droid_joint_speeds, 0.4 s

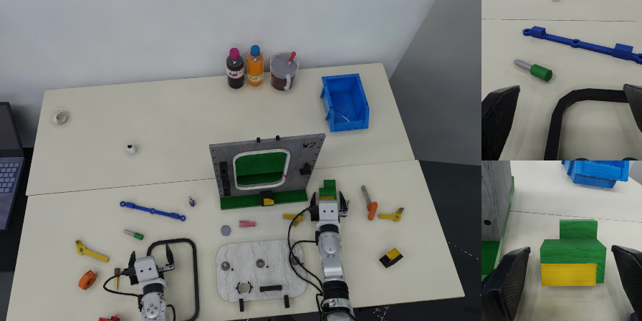R joints -28 -11 -10 32 -3 2 -4, 430 -237 26, 96 -17 -22, -13 -97 21, 66. L joints 4 11 17 -20 -9 31 -4, 310 268 40, 93 16 -33, 16 -99 -5, 83. Camera 79 22 1017, 44 -2 -90, -8 -100 -2

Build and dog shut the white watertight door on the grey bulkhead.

[0.00, 0.00, 0.01, 0.00, -0.01, 0.01, 0.00, 0.58, 0.00, 0.00, 0.00, 0.00, 0.00, 0.00, 0.00, 0.00]
